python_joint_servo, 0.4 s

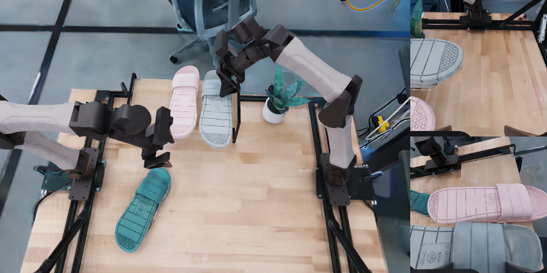R joints -40 120 130 -65 -31 -20, 235 -38 270, -11 70 -71, 98 -6 -21, 67. L joints 1 71 73 -42 0 -1, -8 125 278, -2 -77 -64, -100 1 1, 74. Camera -314 23 1041, 43 0 -90, 2 -100 1
right.servo_j([-0.702, 2.096, 2.266, -1.142, -0.547, -0.351])
right.gripper.move(0.067)
left.servo_j([0.019, 1.240, 1.267, -0.726, 0.004, -0.015])
left.gripper.move(0.074)

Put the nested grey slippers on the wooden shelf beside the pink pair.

right.servo_j([-0.787, 2.247, 2.398, -1.197, -0.602, -0.439])
right.gripper.move(0.045)
